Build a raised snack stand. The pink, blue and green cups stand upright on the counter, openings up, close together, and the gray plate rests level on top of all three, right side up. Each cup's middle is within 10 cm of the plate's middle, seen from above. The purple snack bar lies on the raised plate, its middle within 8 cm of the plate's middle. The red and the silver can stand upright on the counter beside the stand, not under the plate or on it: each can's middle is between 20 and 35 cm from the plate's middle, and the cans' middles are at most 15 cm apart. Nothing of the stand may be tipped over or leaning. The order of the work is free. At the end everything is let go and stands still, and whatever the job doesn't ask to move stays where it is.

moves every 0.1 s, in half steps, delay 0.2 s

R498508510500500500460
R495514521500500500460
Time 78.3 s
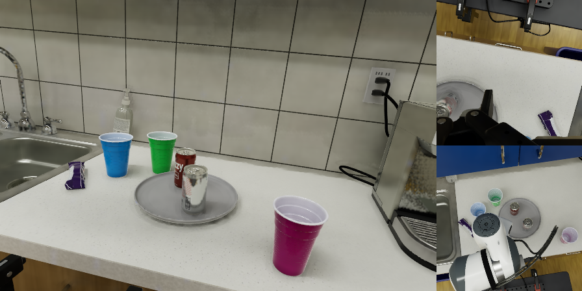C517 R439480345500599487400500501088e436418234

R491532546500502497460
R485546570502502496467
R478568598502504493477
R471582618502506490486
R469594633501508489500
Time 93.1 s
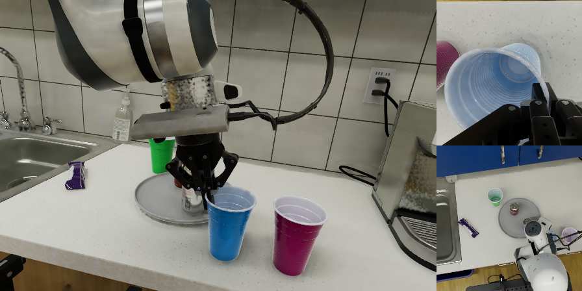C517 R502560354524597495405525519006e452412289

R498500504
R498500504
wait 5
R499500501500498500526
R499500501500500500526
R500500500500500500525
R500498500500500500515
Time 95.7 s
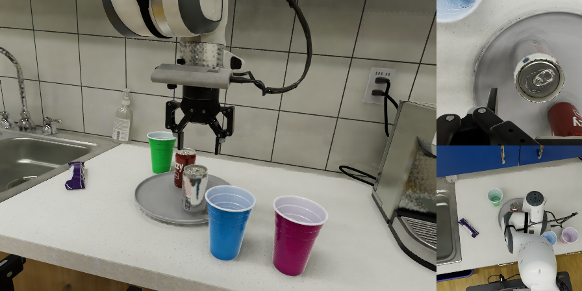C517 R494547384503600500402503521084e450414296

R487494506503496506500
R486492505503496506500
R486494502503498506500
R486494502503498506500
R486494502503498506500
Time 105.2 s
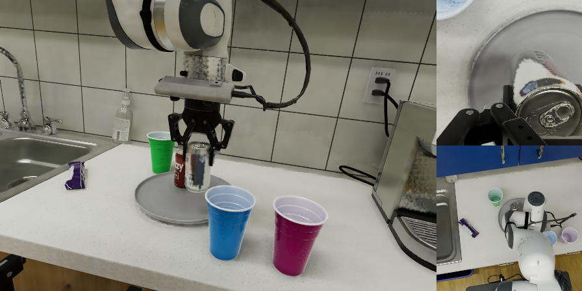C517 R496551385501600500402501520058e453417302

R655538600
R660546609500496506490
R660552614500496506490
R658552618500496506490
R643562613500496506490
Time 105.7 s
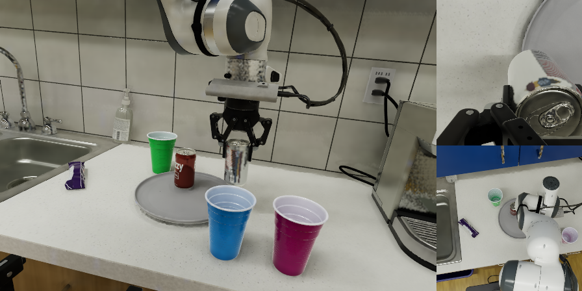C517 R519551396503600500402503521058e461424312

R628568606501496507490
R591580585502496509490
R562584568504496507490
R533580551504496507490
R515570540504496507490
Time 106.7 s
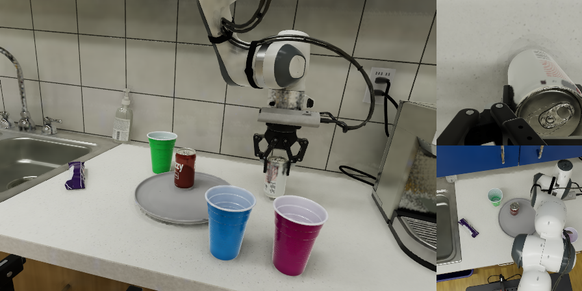C517 R546565412504600497402504520058e475448331

R498522518505498509490
R498522518505498509490
R498522518505498509490
R496524517505498509490
R496524517505498509490
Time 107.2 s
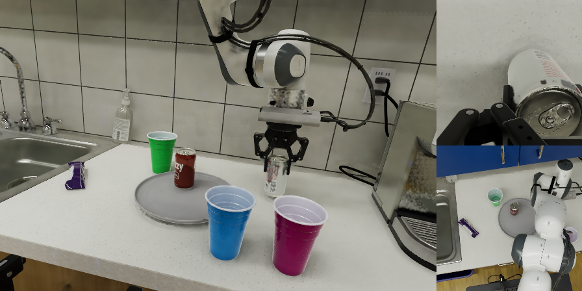C517 R546565413504600497402504520058e476448331

R496524517505498509490
R496524517505498509490
R496524517505498509490
R499522514505498506490
R502518511504498504490
R501510507
R500506506
R498506504
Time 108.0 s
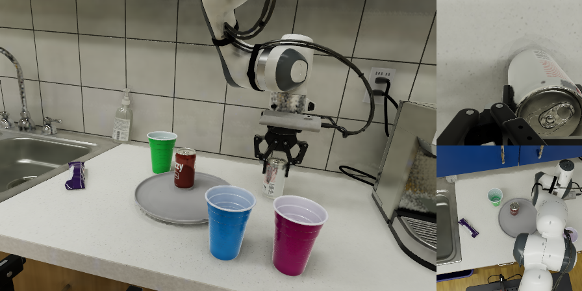C517 R546567414500600499402500519058e477450331

R497506503
R497506503
R497506503
R497506503
R497506503
R497506503
R499506501
R499506501
R499506501
R499504501500500500529
R499504501500500500529
R500504500500500500529
R500502500500500500522
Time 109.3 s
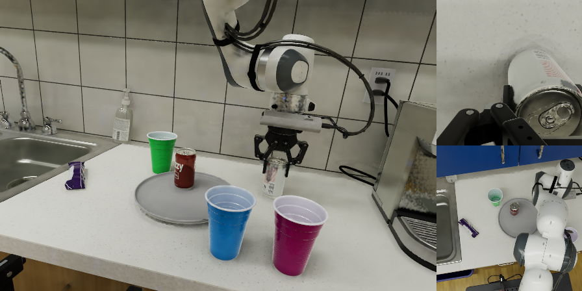C517 R546567415500600500402500519062e478450331

R501484499500500500513
R504468499
R501432499
R497398494
R455378489
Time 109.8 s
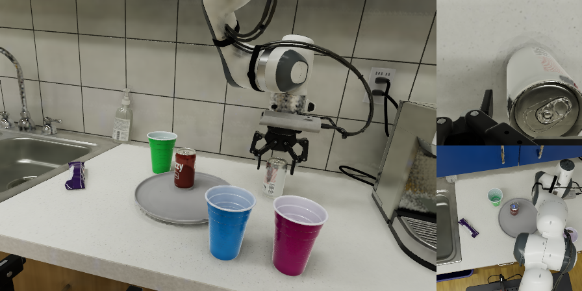C517 R546566416500600500402500519088e477449331

R414370483
R361398477
R322432467
R301460459494504497500
R301474453495504494500
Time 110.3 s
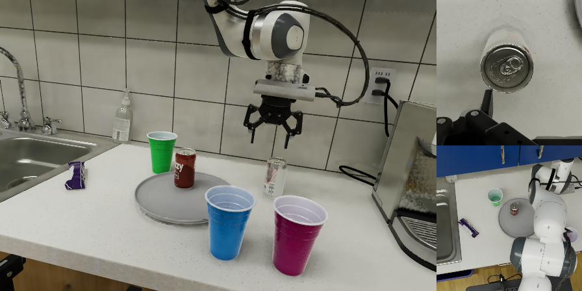C517 R536549419498600502402498517088e471441327

R310478451496504493500
R317478450499504493500
R342488451499504493500
R365500452500504492500
R414516456500504492500
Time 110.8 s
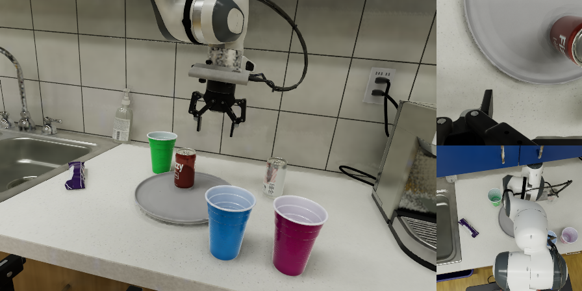C517 R499545419496600500402497517088e457428321

R454528461500504492500
R488522465502504493500
R504510472502504493500
R508500476502504493500
R508496479500504494500
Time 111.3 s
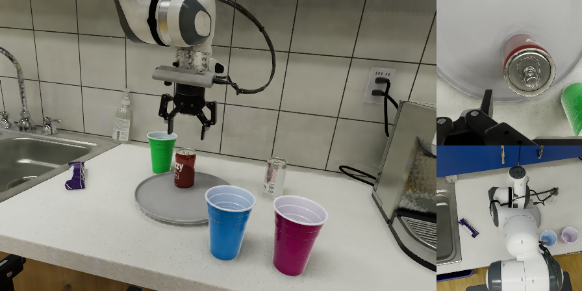C517 R483549416497600499402497517088e452425318

R508494479500504494500
R508494479500504494500
R507494481500504494500
R505494479500502494500
R505494479500502494500
R505494479500502494500
R505494479500502494500
R505494479500502494500
R505494482500504494500
R505494485
R503494489
R503496494
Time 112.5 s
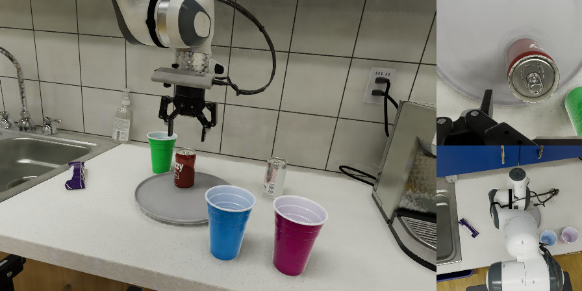C517 R484549414498600500402499518088e452424317

R504498496
R503500497
R503500497
R503500497
R504500499
R504500499
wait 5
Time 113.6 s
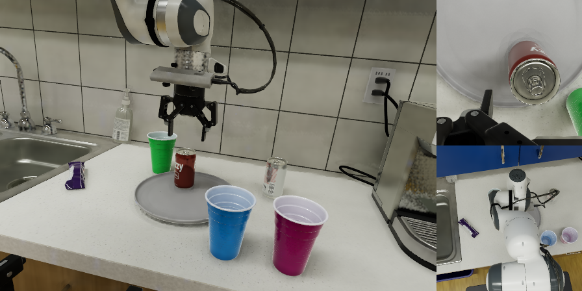C517 R484549413499600500402499519088e452423316

hold
hold
hold
hold
hold
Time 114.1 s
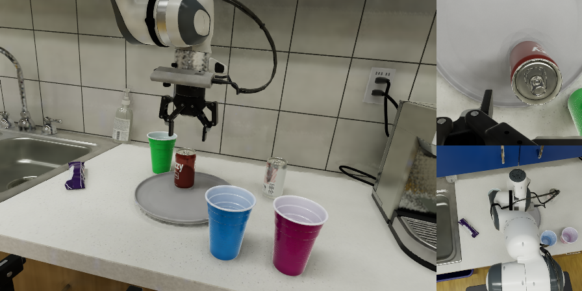C517 R484549413500600500402500519088e452423316

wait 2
R499510499
R496520496
R496548493
R495572494
R497586500
R500594506
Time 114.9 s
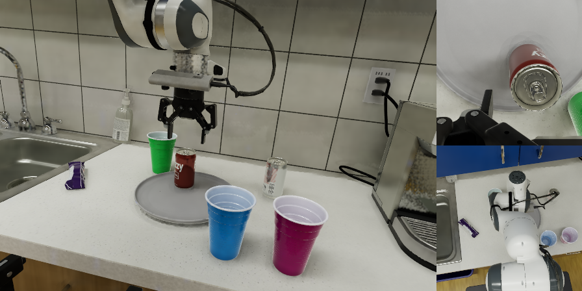C517 R484552412500600500402500519088e452424317

R501580510
R499562514
R499540514
R499522517
R498512518
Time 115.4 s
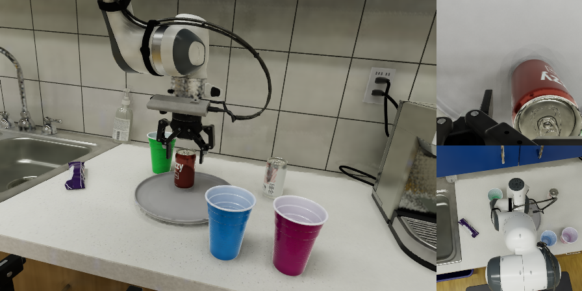C517 R484564410501600499402501519088e453428321

R498508518
R498508518
R498508515
R496510514
R497510511
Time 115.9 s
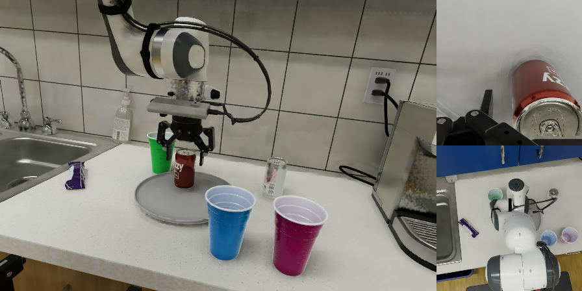C517 R484565411501600500402501519088e453428322

R497508508
R495508507
R495506507
R495506507
R495506507
R495506507
R496506504
R496506504
R499504501
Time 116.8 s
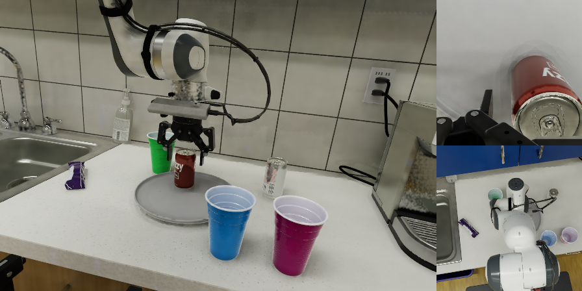C517 R484566412501600500402501519088e453429323

hold
hold
hold
R500500500499498501460
R500500500499498501460
R499500499499498501460
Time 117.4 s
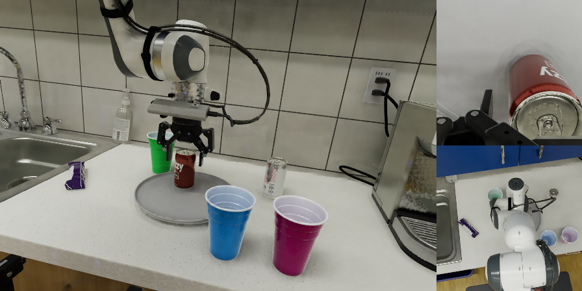C517 R484566413500600500402500520086e453430324

R500500497499498501460
R500500497499498501460
R500500497499498501460
R499488496499498501460
R499476496499498501460
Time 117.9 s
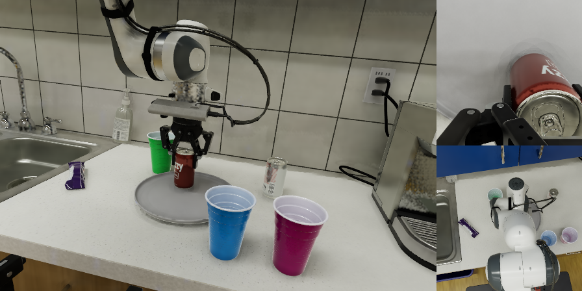C517 R484566413500600500402500520057e453430324

R499444496
R499414499
R499406496
R499408493
R499434487
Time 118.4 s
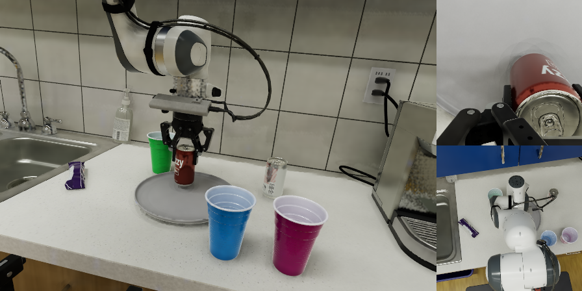C517 R484562414499600499402499519057e453429322

R501458486
R501476486
R501486486
R501486486
R501486486
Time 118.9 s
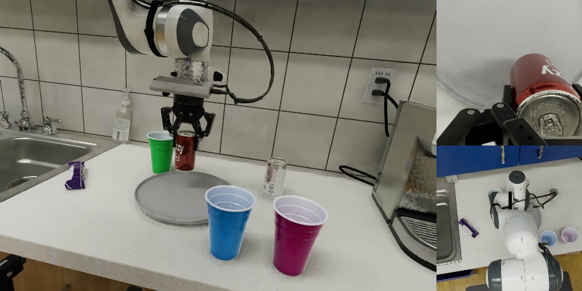C517 R483554414499600500402499519057e452425318

R501486486
R501486486
R501486486
R502486487
R502486487
R502488490
R503492492
R503496492
R505496493
R505496493
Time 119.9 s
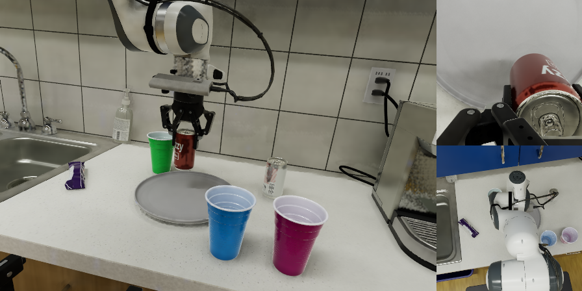C517 R483553413499600500402499519057e452425317

R503496494
R503496494
R503496494
R503496494
R504496496
R504496496
R504496496
R504498496
R504498496
R503498497
R504498499
R504498499
R504498499
R504498499
R504498499
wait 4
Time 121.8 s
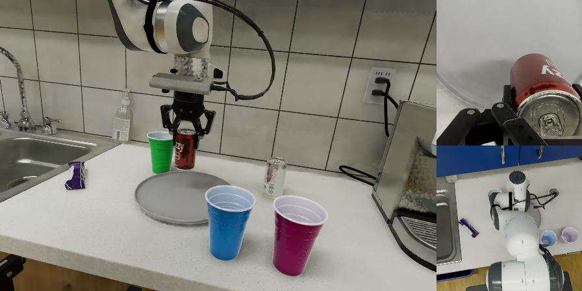C517 R484552413499600500402499519057e452424317

hold
R508502506
R521504511
R550510528
R576514545
R610522568
R636532585
R652538600
